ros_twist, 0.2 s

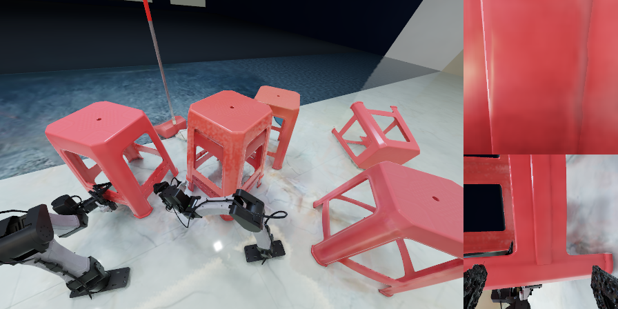R 300 132 183, 66 67 -34, -21 -27 -94, 94. L 377 381 137, 77 -64 -10, -9 5 -99, 86. Camera -135 -100 879, 68 -17 -72, -17 -98 8

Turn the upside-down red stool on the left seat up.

right_twist: {linear: {x: 0.000, y: 0.000, z: 0.000}, angular: {x: 0.00, y: 0.00, z: 0.00}}
right_gripper: {position: 0.094}
left_twist: {linear: {x: 0.016, y: 0.023, z: -0.120}, angular: {x: -0.25, y: 0.49, z: 0.19}}
left_gripper: {position: 0.046}
